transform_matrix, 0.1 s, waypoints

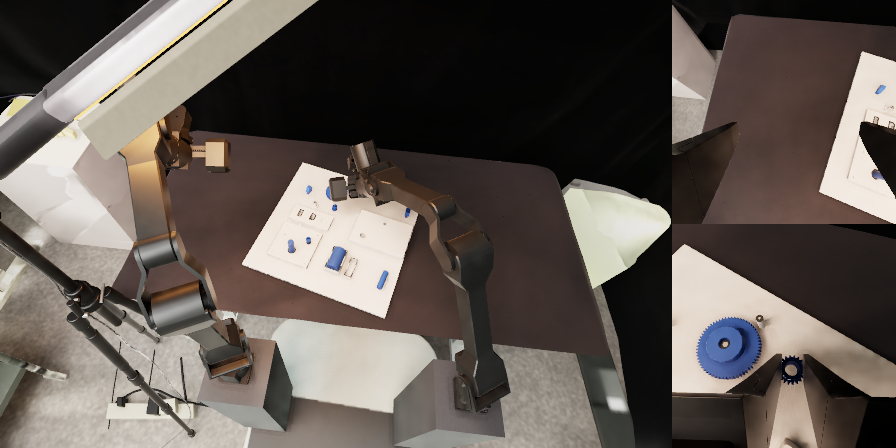R 502 23 58, 61 19 -77, 29 -96 0, 12. L 335 376 282, 58 6 -81, 11 -99 0, 86. Camera -165 42 848, 56 3 -83, 11 -99 3
right matrix: 0.737 0.289 0.611 0.502 0.221 -0.957 0.187 0.023 0.639 -0.003 -0.769 0.058; gripper: 0.012
left matrix: 0.809 0.113 0.576 0.335 0.093 -0.994 0.063 0.376 0.580 0.003 -0.815 0.282; gripper: 0.086

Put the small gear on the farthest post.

right matrix: 0.745 0.252 0.618 0.523 0.192 -0.968 0.163 0.046 0.639 -0.003 -0.769 0.068; gripper: 0.000
left matrix: 0.807 0.110 0.581 0.335 0.088 -0.994 0.065 0.376 0.584 -0.001 -0.811 0.283
